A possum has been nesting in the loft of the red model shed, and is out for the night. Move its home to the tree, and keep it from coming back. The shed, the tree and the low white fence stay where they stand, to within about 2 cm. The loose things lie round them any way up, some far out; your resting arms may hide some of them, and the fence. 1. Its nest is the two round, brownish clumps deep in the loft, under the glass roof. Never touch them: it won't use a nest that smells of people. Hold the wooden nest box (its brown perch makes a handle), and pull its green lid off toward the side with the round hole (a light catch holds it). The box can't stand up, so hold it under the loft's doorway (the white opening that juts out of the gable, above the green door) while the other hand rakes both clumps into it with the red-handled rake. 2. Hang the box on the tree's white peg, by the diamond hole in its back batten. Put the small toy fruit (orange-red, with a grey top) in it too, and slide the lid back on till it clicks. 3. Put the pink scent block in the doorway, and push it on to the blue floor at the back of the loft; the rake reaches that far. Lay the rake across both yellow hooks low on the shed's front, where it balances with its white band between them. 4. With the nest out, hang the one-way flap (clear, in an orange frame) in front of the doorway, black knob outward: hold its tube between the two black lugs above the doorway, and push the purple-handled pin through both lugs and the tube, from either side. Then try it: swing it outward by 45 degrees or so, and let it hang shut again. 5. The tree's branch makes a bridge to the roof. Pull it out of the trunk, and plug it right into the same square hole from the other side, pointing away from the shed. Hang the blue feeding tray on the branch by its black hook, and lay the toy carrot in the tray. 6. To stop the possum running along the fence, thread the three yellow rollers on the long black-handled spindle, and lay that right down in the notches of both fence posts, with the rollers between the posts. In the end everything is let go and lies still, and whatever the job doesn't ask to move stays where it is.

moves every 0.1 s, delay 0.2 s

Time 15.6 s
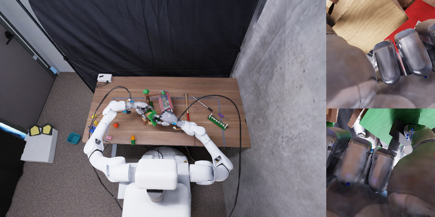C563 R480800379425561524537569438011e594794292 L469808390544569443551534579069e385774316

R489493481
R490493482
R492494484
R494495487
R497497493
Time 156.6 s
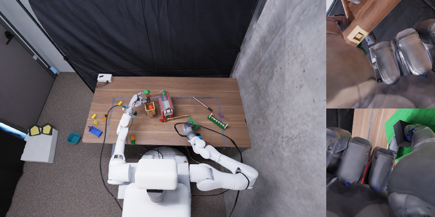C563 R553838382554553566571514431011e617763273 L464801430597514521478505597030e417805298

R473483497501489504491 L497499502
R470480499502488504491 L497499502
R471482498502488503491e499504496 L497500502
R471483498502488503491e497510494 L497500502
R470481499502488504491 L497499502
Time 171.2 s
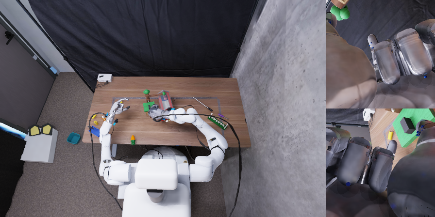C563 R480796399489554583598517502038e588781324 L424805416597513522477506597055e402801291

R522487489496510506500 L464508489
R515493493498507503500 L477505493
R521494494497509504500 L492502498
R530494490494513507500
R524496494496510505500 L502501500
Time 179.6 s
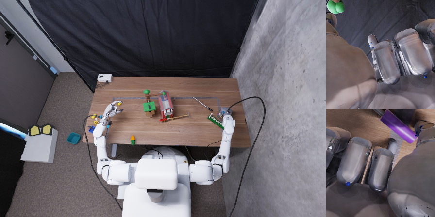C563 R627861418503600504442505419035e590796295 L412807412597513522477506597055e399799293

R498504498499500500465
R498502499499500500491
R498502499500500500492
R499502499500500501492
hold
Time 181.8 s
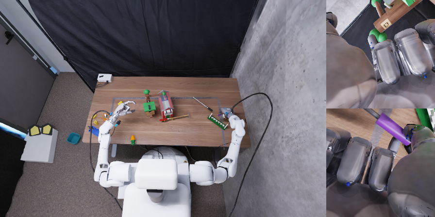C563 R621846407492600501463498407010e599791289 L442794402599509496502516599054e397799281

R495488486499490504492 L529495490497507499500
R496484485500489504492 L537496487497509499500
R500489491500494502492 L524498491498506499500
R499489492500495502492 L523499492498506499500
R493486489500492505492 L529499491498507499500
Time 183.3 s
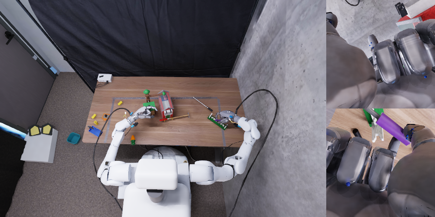C563 R608831390467594490502490401010e608779292 L482795387593501462536528589053e402801285

R486486496500496507492 L511501498
R477479494500495512492e506491499 L502499501
R481483496500497509492e508489497 L501498501
R481489494497498508492
R473485493497497512492
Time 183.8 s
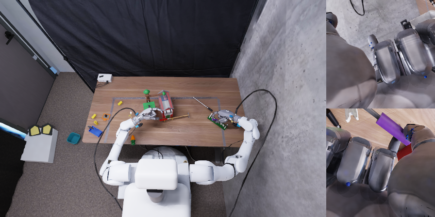C563 R599822388453587488511492401010e608778293 L490797385590499456542529586053e404802288

R476484496499498511492
R475484497498498512492e504495494
R472481496498498514492e506493492
R475486495497498511492
R473488494497498511492
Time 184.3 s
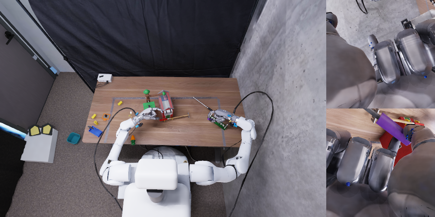C563 R587814386435574484515492401010e609777290 L490796385590499456542529586053e404802288

R471481496498498513492
R473482497499498512492
R473482497498499512492e502498493
R471480496498499514492e503498492
R473485494498498511492
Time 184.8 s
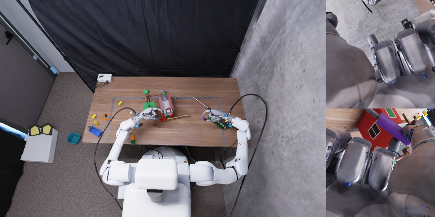C563 R574805384421558480519492402010e609779287 L490796385590499456542529586053e404802288

R472486495498498512492
R471480497498498514492
R473483496498498512492
R472483497498499512492
R469481497498500515492
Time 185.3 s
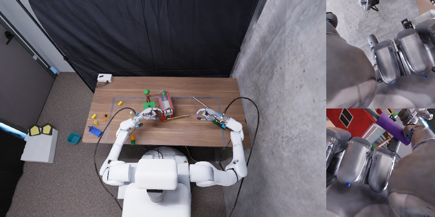C563 R561796383410537476523494403010e608781283 L490796385590499456542529586053e404802288

R473484496499499512492
R472486496499500512492
R469484498498501515492
R473490497498501512492
R472492497498502512492
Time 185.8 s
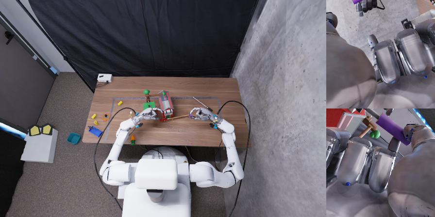C563 R547788382404515476524497403010e604786280 L490796385590499456542529586053e404802288

R468489499499504515492
R474494497499502511492
R474496497499503511492
R469494501499506515492
R474497498498503511492
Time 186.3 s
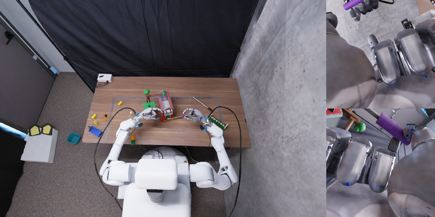C563 R534785382402493481519499402010e597794275 L490796385590499456542529586053e404802288

R474500498498504511492
R470500502498509514492
R474501498498505511492
R479500499499504510492
R480499503499507510492
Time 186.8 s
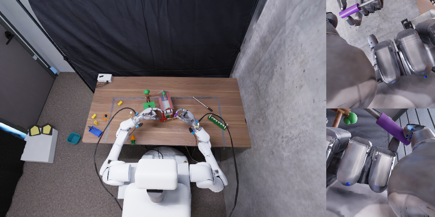C563 R520785382404472492509499400010e584803271 L490796385590499456542529586053e404802288

R475502501498506511492
R486500500499503507492
R489501501499503505492
R490500502500504505492
R488500501500503505492
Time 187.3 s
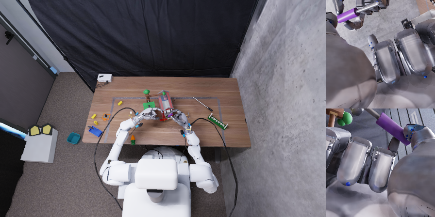C563 R511786382409458500501498400010e571808269 L490796385590499456542529586053e404802288

R491500501499503504492
R494498502500502504492
R494499501500502504492
R493500501500502504492
R493499501500502504492
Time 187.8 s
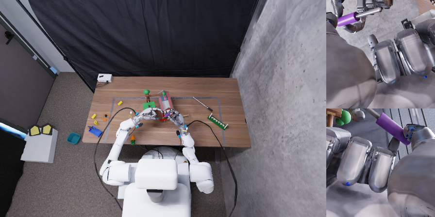C563 R507787383413452505496497400010e564810269 L490796385590499456542529586053e404802288

R495499501
R499498501
R501497502
R502497502
R502497501
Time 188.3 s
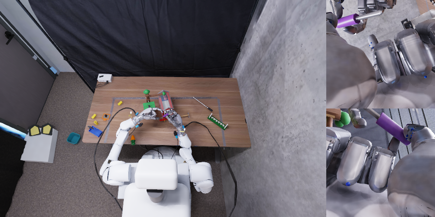C563 R504787383415448506495496400010e560811269 L490796385590499456542529586053e404802288

R501498501
R501498501
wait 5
L502499500501501500487
L505498500501501500487
L511495500501501500492
L515493499502500499500
L513493499
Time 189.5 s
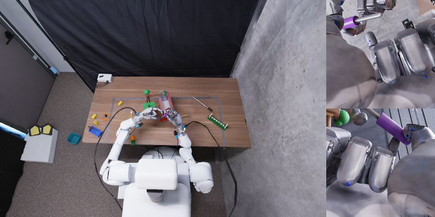C563 R504787383415448506495497400010e560811269 L491796385589500455543529586038e405803289

L511495499
L509495499501501500500
L509495499
L508495500
L505497500
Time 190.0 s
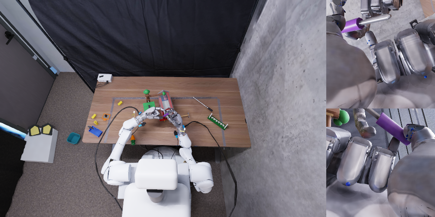C563 R504787383415448506495497400010e560811269 L497793385589500455543527586036e407803289

L505497499
L506497500
L507497499
L505498499
L502499499
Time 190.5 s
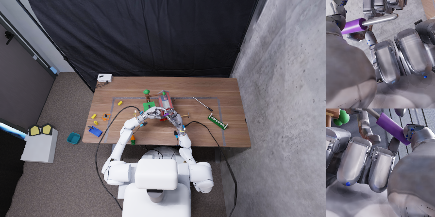C563 R504787383415448506495497400010e560811269 L500792384589500455544527586036e407803290

L501499500500500500465
L500500500500500500465
L500500501500500500490
L500500501500500500490
L500500501500500500490
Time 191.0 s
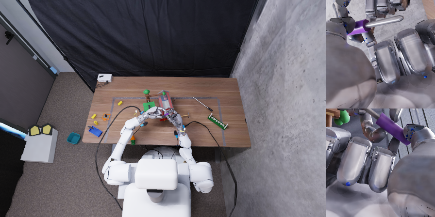C563 R504787383415448507494496400010e560811269 L501791384589500454544526586013e408804290

hold
hold
hold
hold
R499500499500500500507
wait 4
R500500499500500500514
R500500499500500500510
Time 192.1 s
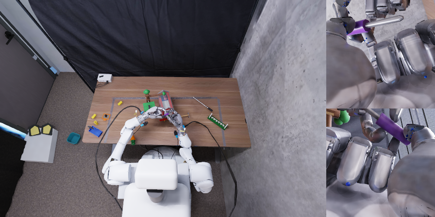C563 R505787383415448507494496400010e560811269 L501791384589500454544526586013e408804290

hold
hold
hold
hold
R499500500500500500516
R499500500500500500516
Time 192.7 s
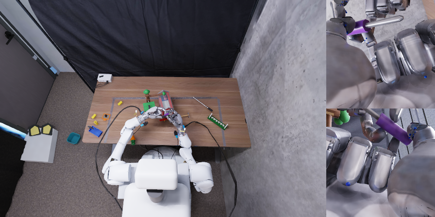C563 R505787383415448507494496400017e560811269 L501791384589500454544526586013e408804290

R500500501500500500507
R502501503 L500499498
R502501502 L500499498
R502501502
R504505501
R506509499
R511517496500500499512
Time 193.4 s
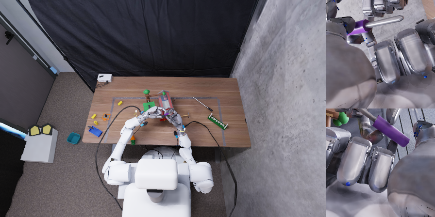C563 R504787383415448506494497400030e560811269 L501792385589500455544526586013e408804290

R515523494500500498512
R515518495502499493509
R513510496503499489505
R512498499505499485500
R510491499506498482500
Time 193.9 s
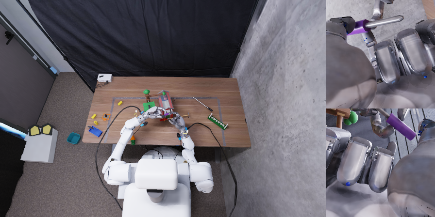C563 R510794381412453505495498400044e564810269 L501792384589500454544526586013e408804290

R512488499507498481500
R512488499507498481500
R511488500507498482500
R510488500507498482500
R508489499508499481500
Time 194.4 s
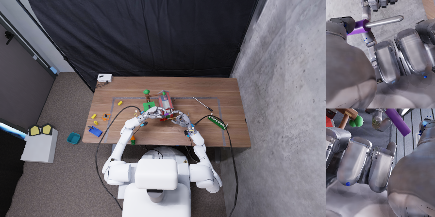C563 R514791380402483498500509400045e579805270 L501792384589500454544526586013e408804290

R507490499508499481500
R506490499508499483500
R505490499509500482500
R503492499510500482500
R503491499510500483500
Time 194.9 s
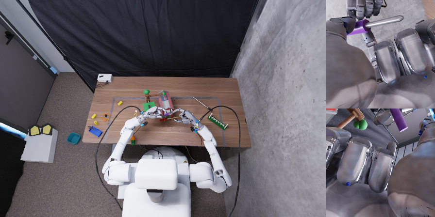C563 R518787380401516496507521402045e591798271 L501792384589500454544526586013e408804290

R501493500510501484500
R500492500511501484500
R499494499512502484500
R498494499513502484500
R497495498512502485500
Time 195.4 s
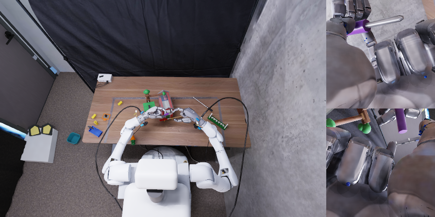C563 R518784379411545503515534407045e598793272 L501792384589500454544526586013e408804290

R497495499512501485500
R496495499512501485500e510490500
R496494499513502485500
R495494498513502484500
R495495497512501484500
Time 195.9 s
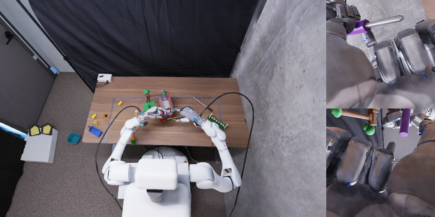C563 R516783380427566517523548415045e602789272 L501792384589500454544526586013e408804290

R495495497512501485500
R495496498513501485500
R495496498513501485500
R495496497512501484500
R495496497512502484500
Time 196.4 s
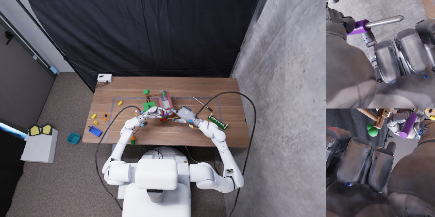C563 R514782379449578536536557426045e604786271 L501792384589500454544526586013e408804290

R494496497512501485500
R494496497512501485500
R494496497512501484500
R493495497512501485500
R493496497513501485500
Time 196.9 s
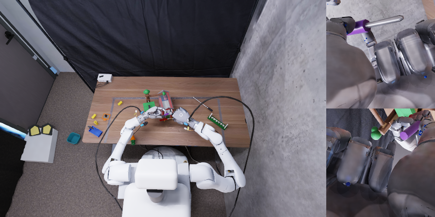C563 R513781379473580554550559437045e606784272 L501792384589500454544526586013e408804290

R493497497512501485500
R492497495512500485500
R494497497507500491500
R495499497502499497500
R499500499
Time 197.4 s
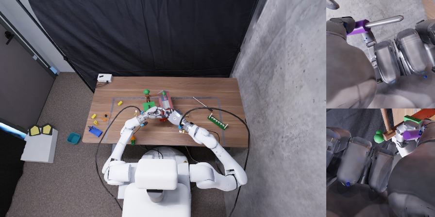C563 R510779379495571570564556448045e608782274 L501792384589500454544526586012e408804290

hold
hold
R498502501
R497504502
R494506504499500500493
R493508506499500500493
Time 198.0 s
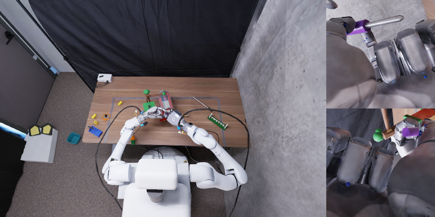C563 R509780378496570571565556449045e608782275 L501792384589500454544526586012e408804290

R492510507499500500493
R492510506
R495506504
R496505504
R496505504
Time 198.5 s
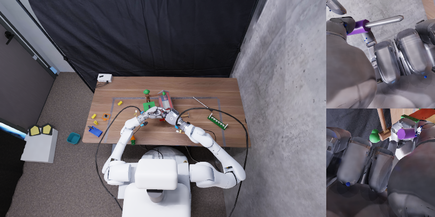C563 R506783381496571570565555448035e607783279 L501792384589500454544526586012e408804290

R495505504500499500500
R496503503
R497504504
R496505503
R495504503
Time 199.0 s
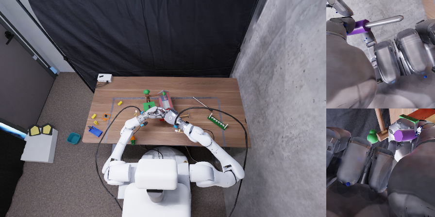C563 R505786383496571570566555448035e606784281 L501792384589500454544526586012e408804290

R497502502
hold
R500500501500501500465
R500499500500500500465
R500499500500500500491
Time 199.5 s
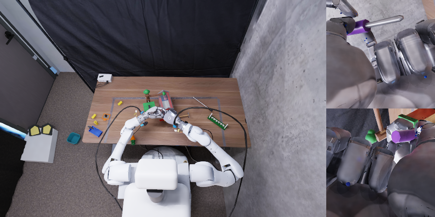C563 R503787384496571570566555448024e605785282 L501792384589500454544526586012e408804290

R500499500500500500491
R500500500500500500491
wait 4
L500500500500500500505
hold
hold
hold
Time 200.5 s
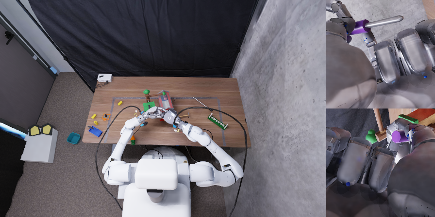C563 R503787384496571570566555448012e605785282 L501791384589500454544526586012e408804290

hold
L500500500500500500514
L500500500500500500508
hold
hold
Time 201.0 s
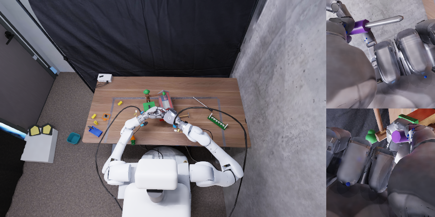C563 R503787384496571570566555448012e605785282 L501791384589500454544526586016e408804290

hold
hold
L500500500500500500516
L500500500500500500516
L500500500500500500508
hold
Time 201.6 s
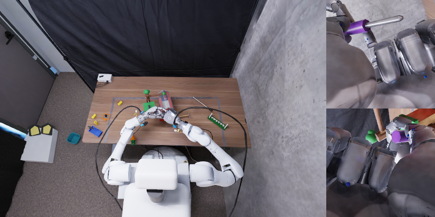C563 R503787384496571570566555448012e605785282 L501791384589500454544526586027e408804290

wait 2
L496502501
L491504501
L480507502500499500511
L472510502501499500511
L469510495503494501509
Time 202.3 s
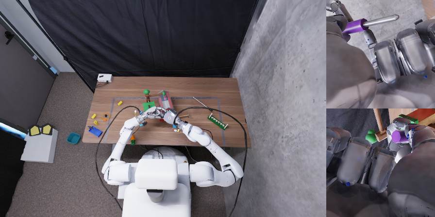C563 R503787384496571570566555448012e605785282 L498792384589500454544526586033e407803289

L469507489504490502505
R503498502498500502491 L471503478506487502500
R505496504497500504491 L472501473507485502500
R506497505499501503491 L482501478505490501500
R511494507496500507491 L481503480504490502500
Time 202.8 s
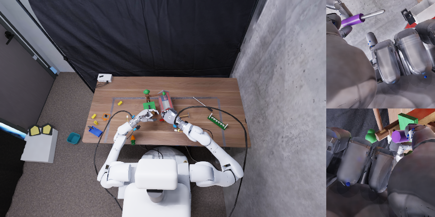C563 R504786384494573569565555448012e605785282 L483794381595506469529519594044e402802277

R516490510492499512491 L475501480506486503500
R516492512495501507491 L482501484503491502500
R518492513494502508491 L479505487501490504500
R518488512491500513491 L472505489502486506500
R525489519491501515491 L465509489501485508500
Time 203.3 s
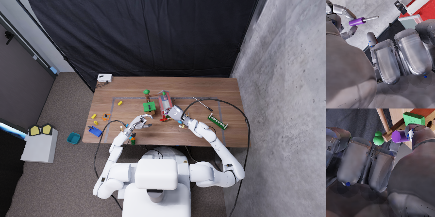C563 R509783387483577562557559443012e606783281 L473795372599512488510512599044e400798257

R524494518491501515491 L465513492499486509500
R516498513494501510491 L475509496498491506500
R515503512494501509491 L476510499497492506500e495487483
R515505510493499512491 L472513503497489509500
R516507511493500510491 L474512502497491508500
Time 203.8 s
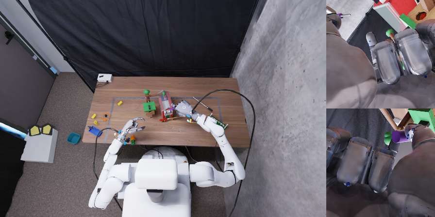C563 R517780393465579550544561434012e607783281 L459800370596525509487511599044e399792243

R516513512493501510491 L475511501497491507500
R515517512492500512491 L470513503497489509500
R514518511493500510491 L474511502497491508500
R514522511493500510491 L474510502497491508500
R515527510492500512491 L471512504497489509500
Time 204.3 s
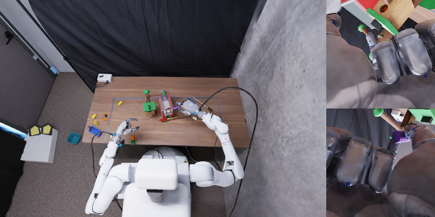C563 R525785398449576540532560427012e605784283 L445806372588540524469513594044e398787236

R514528510492500510491 L474510503497490507500
R513528510493500510491 L476510502497491507500
R513529511493500511491 L474511503497490508500
R514532511492500511491 L474511503497490507500
R514531511493500511491 L474511503497491507500
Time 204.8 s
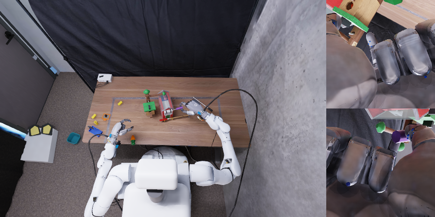C563 R532797402436570532522556420012e602787287 L431813374576554535451511587044e399784231

R514531512493500511491 L473511503497490508500
R513531511492500511491 L474510503497490508500
R508518508495500506491 L474511503497490508500
R502506504 L470513504497489509500
R499498501 L477511503497491507500
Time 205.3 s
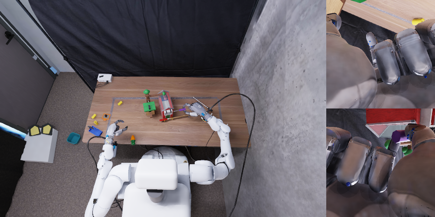C563 R539812407424560523512549414012e597790297 L417819376560567544436507576044e400784229

L479510506497491506500
L475512509497489507500
L478510508497491506500
Re504496501 L480511510497491505500
Re505495501 L476513514496490506500
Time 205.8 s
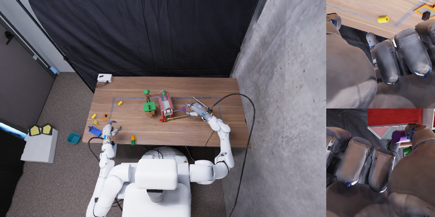C563 R539813407423560523512549413012e596790298 L403826378540577549422501563044e401786231

L479512514496491505500
L480512517496491504500
L478515519495490503500
L480514519495490503500
L480512522495491502500
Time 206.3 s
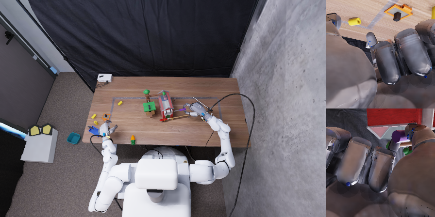C563 R539813407423560523512549413012e597789299 L390833384524585548412498548044e400792241

L480514524494490501500
L478514526494490502500
L480514527495490502500
L480514528495490502500
L482513526495490501500
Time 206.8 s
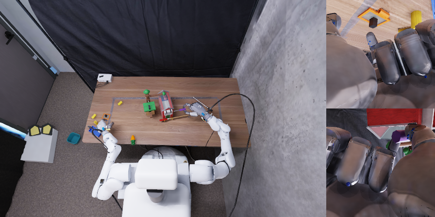C563 R539813407423560523512549413012e597789299 L378842393511591541405498531044e399798259

L488507520497494500500
Re504495501 L491505517497495500500
Re504495501 L489507514497495501500
L491506515498495501500
L493504512498496500500
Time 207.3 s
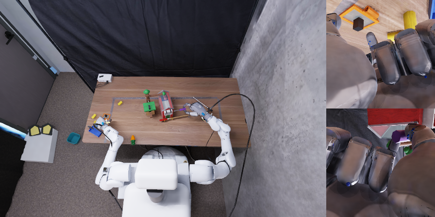C563 R539812407423559523512549414012e598788299 L369848401504594535402498518044e400801276

L496504510498497500500
L496503508499497500500e511505514
L496503507499498500500e513505512
L499506507499498499500
L497503506499498500500
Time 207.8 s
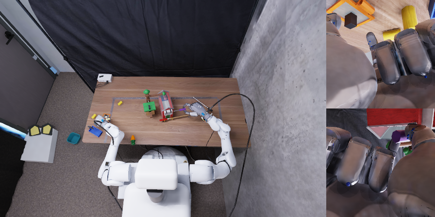C563 R539813407423560523512549413012e598788299 L365851406500595531401497511044e403802285

L497502507499498500500
L499501505
L501501503e508503504
L502501501e507503501
L503502500
